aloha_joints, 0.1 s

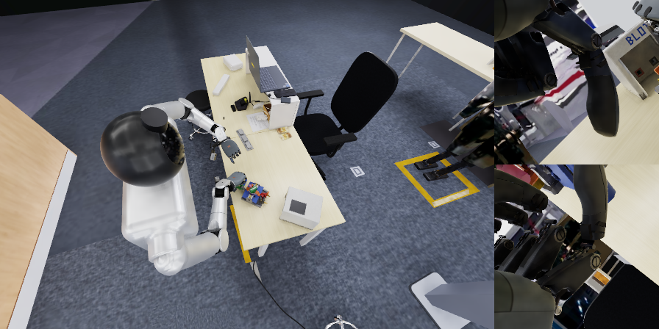R joints -25 8 73 -74 75 32 25, 304 62 48, 31 -23 -92, 66 75 4, 30, tips 22 90 50, 6 145 131, -22 87 78, -43 102 82, -63 120 75. L joints -39 48 -72 -91 -62 15 -32, 327 215 106, 36 -22 -91, -3 97 -25, 37, tips 20 -59 61, 15 -141 138, -18 -101 59, -38 -117 63, -56 -130 67. Camera 177 -462 1081, 19 52 -83, 94 -34 0
[-0.689, 0.845, -1.253, -1.586, -1.091, 0.256, -0.557, 0.37, 0.020, -0.059, 0.061, 0.015, -0.141, 0.138, -0.018, -0.101, 0.059, -0.038, -0.117, 0.063, -0.056, -0.130, 0.067, -0.441, 0.146, 1.271, -1.283, 1.311, 0.551, 0.436, 0.29, 0.022, 0.090, 0.050, 0.006, 0.145, 0.131, -0.022, 0.087, 0.078, -0.043, 0.102, 0.082, -0.063, 0.120, 0.075]

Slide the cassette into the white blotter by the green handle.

[-0.689, 0.845, -1.253, -1.586, -1.091, 0.256, -0.557, 0.43, 0.020, -0.059, 0.061, 0.015, -0.141, 0.138, -0.018, -0.101, 0.059, -0.038, -0.117, 0.063, -0.056, -0.130, 0.067, -0.434, 0.178, 1.274, -1.221, 1.324, 0.501, 0.455, 0.27, 0.022, 0.090, 0.050, 0.006, 0.145, 0.131, -0.022, 0.086, 0.078, -0.043, 0.102, 0.082, -0.063, 0.120, 0.075]
